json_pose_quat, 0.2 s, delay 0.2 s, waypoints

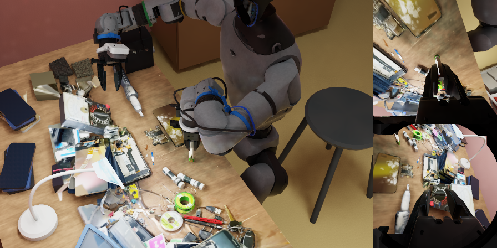R 303 -204 123, 26 74 -61, 93 -4 36, 31. L 173 32 61, -1 1 -100, -85 53 1, 9. Camera 503 693 983, -28 -60 -75, -91 42 1
{"right": {"position": [0.303, -0.204, 0.123], "rotation": [0.163, -0.593, -0.675, -0.408], "gripper": 0.031}, "left": {"position": [0.173, 0.032, 0.061], "rotation": [0.000, 0.485, -0.875, -0.008], "gripper": 0.009}}

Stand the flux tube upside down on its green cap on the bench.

{"right": {"position": [0.303, -0.205, 0.123], "rotation": [0.163, -0.590, -0.676, -0.410], "gripper": 0.032}, "left": {"position": [0.174, 0.032, 0.056], "rotation": [0.005, 0.483, -0.875, -0.009], "gripper": 0.000}}
